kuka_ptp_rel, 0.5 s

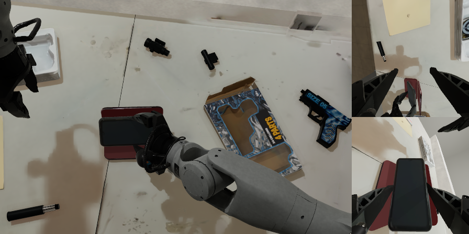R joints -70 -47 27 -113 -23 23 18, 385 50 63, 55 63 -55, 70 1 71, 79. L joints -29 -58 65 -75 124 -10 70, 422 275 162, -26 -7 -96, 97 0 -26, 81. Camera 85 -14 865, 39 -5 -92, -3 -100 4

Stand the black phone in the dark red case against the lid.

R: PTP_REL {A1 0.65, A2 -0.67, A3 0.10, A4 2.55, A5 0.32, A6 -2.43, A7 -0.14}
R: GRIP(39.0)
L: GRIP(82.2)
